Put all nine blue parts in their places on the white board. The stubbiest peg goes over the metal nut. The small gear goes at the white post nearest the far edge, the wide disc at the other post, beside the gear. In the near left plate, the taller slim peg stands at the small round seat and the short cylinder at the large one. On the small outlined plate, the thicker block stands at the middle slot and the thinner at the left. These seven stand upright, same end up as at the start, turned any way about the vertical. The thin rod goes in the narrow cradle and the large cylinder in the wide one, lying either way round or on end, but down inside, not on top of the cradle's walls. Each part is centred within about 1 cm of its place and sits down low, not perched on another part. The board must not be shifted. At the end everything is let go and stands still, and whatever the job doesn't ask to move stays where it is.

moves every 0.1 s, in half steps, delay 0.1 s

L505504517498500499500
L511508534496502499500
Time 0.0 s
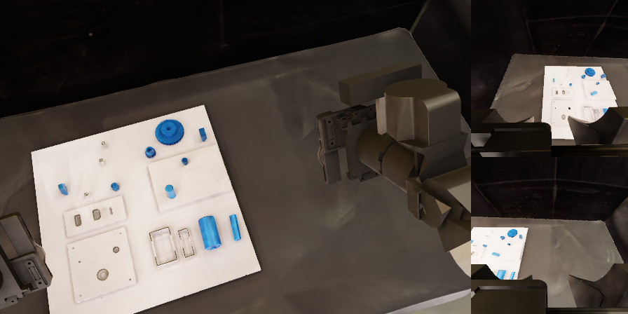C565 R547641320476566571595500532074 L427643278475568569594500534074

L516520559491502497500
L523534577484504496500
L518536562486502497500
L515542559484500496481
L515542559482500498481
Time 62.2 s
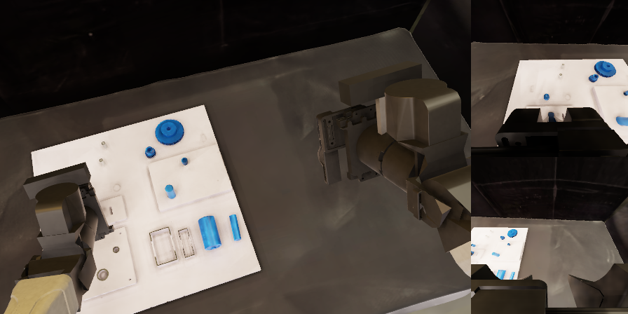C565 R547641320476566571595500532074 L436688310477567571595500531009

L500512494496500499514
L500510494496500499514
L500510494496500499513
L500502496
hold
hold
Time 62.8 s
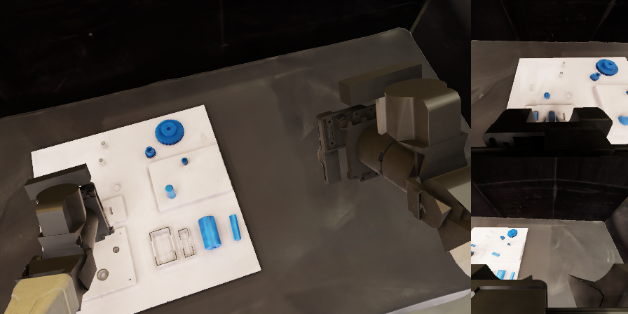C565 R547641320476566571595500532074 L436690309477567570595500531022

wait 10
L503480497
L503460497
L518432520496506499500
L535404543496512500500
L546396572500514500509
L557408589506516502509
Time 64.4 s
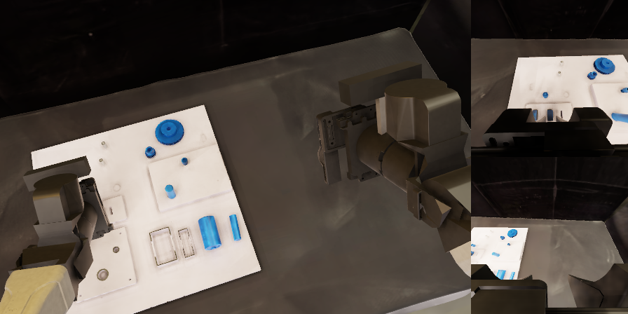C565 R547641320476566571595500532074 L437687309479572566596500529022

L559444582502516501505
L541476549496510500500
L539482551496510500500
L542472565499510502500
L552462585506512502500
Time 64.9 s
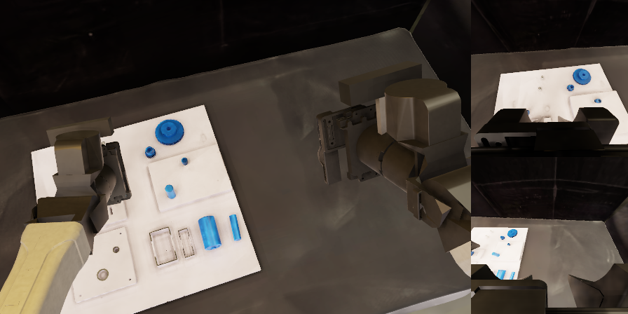C565 R547641320476566571595500532074 L447679321487574566598499520030

L543458574509510503500
L539468561509510503500
L531478554508508503500
L528482557508508503500
L527482555508508503500
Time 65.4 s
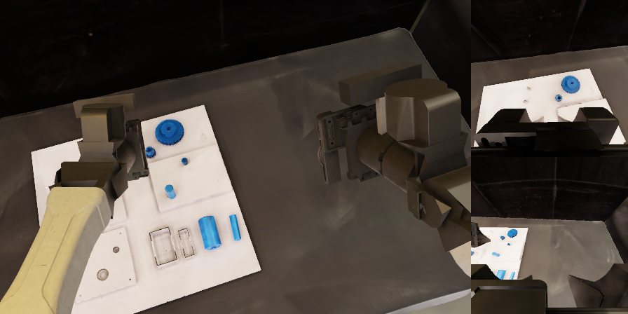C565 R547641320476566571595500532074 L455679333492576565599499513030

L523474547509508503500
L518474539511506504500
L513476535512506502500
L510480531512504502500
L509484533514504503500
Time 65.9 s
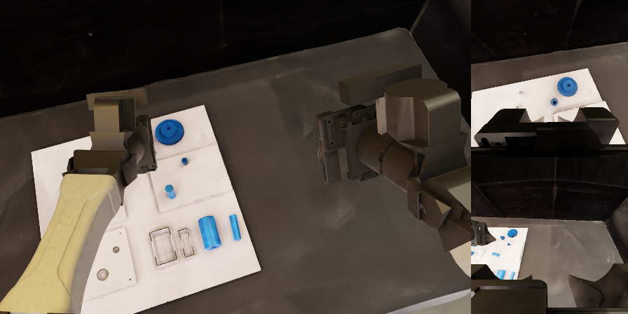C565 R547641320476566571595500532074 L457682336494578563599499510030

L508482535514504503500
L510482536516504504500
L510478538516504504500
L508474537516504502500
L508470535516502502500
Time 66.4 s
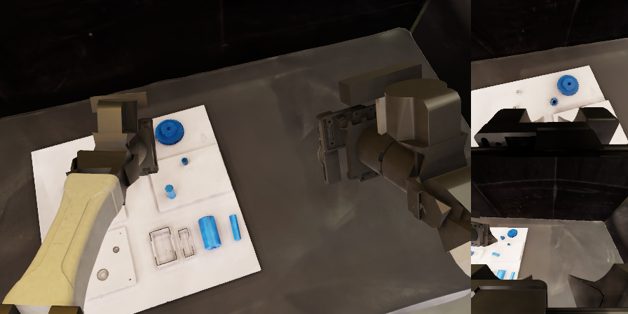C565 R547641320476566571595500532074 L458685336494579561600500510030

L508466537518502502500
L506466536518502502500
L506466536518502502500
L505468532516502504500
L506472525512502502500
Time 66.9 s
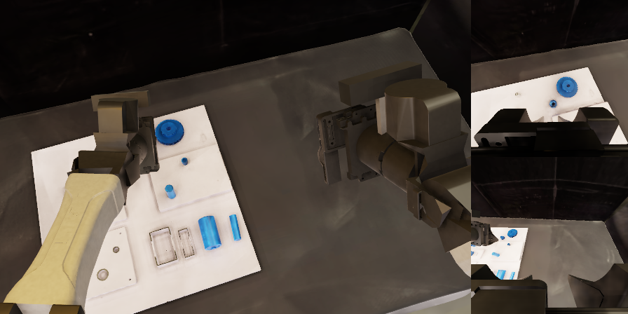C565 R547641320476566571595500532074 L458684337495577564600499509030

L504478518508500501500
L499490508
L496502499
L496508494
L496508494
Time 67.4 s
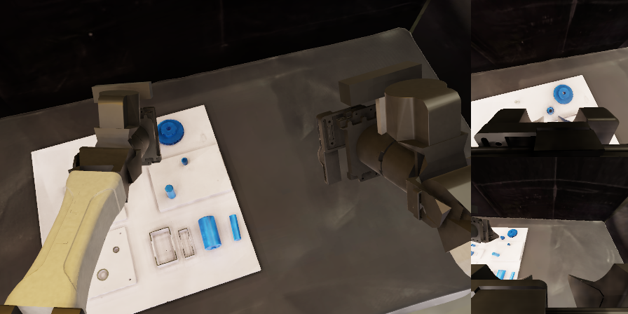C565 R547641320476566571595500532074 L460680341496573568600499507030

L496506494
L496506494
L496506494
L498506495
L498506495
L498504495
L498504495
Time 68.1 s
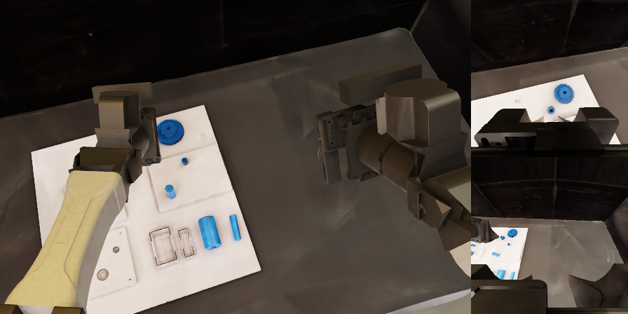C565 R547641320476566571595500532074 L459681341495574568600500508030

L499502497
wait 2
L500512504
L500522511
L501528515
L501522515
L501508522506500500500
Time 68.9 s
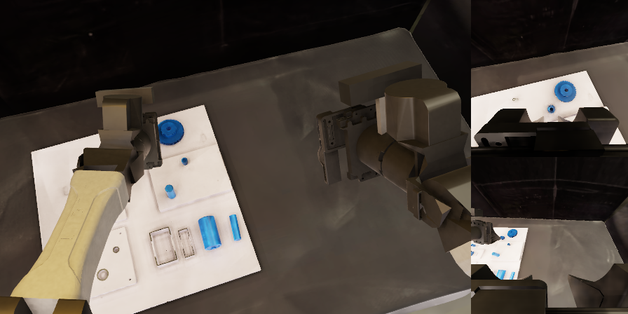C565 R547641320476566571595500532074 L459686340495576565600500508030

L501494526511500500500
L500492530511500500500
L502496530511500500500
L501496526508500501500
L502496524508500501500
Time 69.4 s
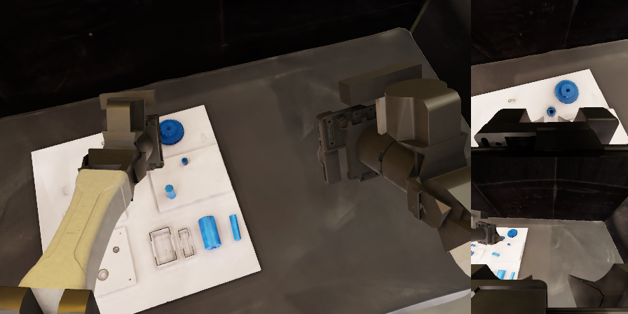C565 R547641320476566571595500532074 L459689341495577564600500508030

L499492525508500501500
L499488525511500500500
L500486523511500500500
L501484520509500499500
L502486518509500499500
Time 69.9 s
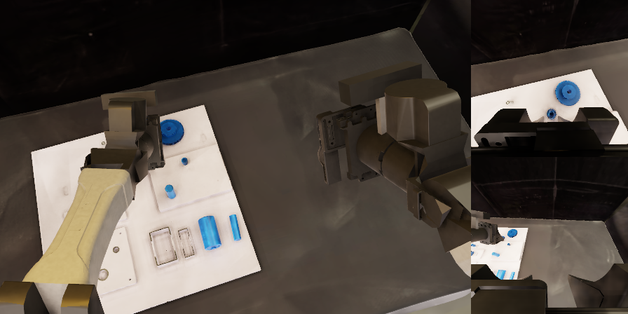C565 R547641320476566571595500532074 L459690342495576564600500508030

L501486515509500499500
L500486517508502501500
L501488515506502500500
L503490510
L502492507
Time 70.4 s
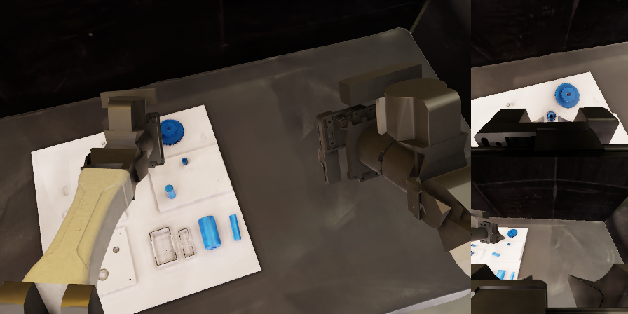C565 R547641320476566571595500532074 L459689344495575566600500508030

L501498503
hold
hold
L500500500500500500470
L500500500500500500470
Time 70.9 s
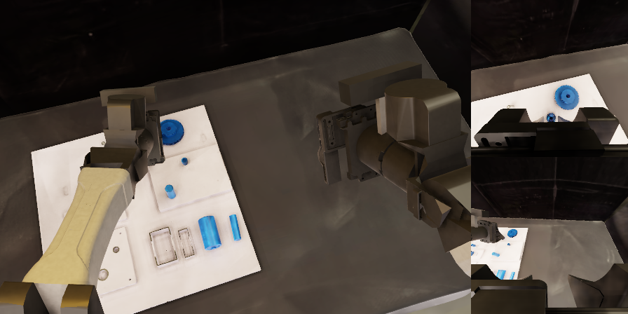C565 R547641320476566571595500532074 L459689344495574567600500508023

L500500500500500500483
L500500500500500500489
L500500500500500500489
L500500500500500500489
L500482500
L498464499
L474440501500496500490
L449426500498492499490
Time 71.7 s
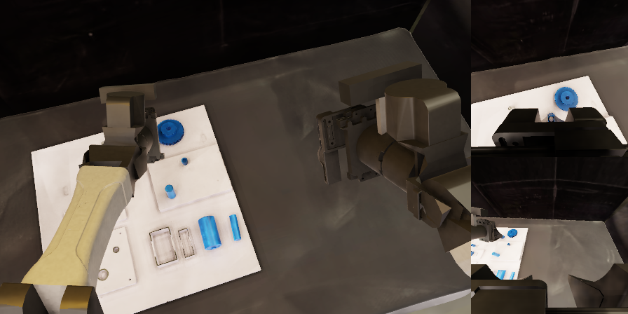C565 R547641320476566571595500532074 L459686346495573568600500508012

L423438499498490499490
L405458497496488500490
L410486490492490499490
L444506484487494500490
L463522484487498500490
